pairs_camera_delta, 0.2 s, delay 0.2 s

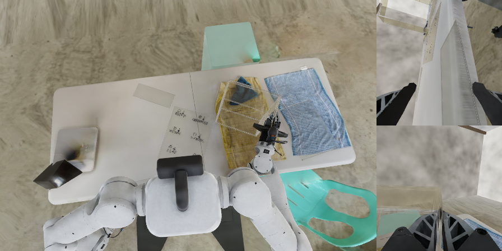R 391 -65 1058, 35 -90 27, 94 32 -13, 3. L -289 357 1217, 55 -69 48, 7 61 79, 82. Camera 1291, -1 -32 -95

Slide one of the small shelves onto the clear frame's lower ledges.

R: position x=+0 y=+0 z=+0 rotation rx=+0.1 ry=+0.0 rz=-0.1 grip=-3 | L: position x=+1 y=-1 z=+0 rotation rx=+0.0 ry=+0.1 rz=-0.3 grip=-4
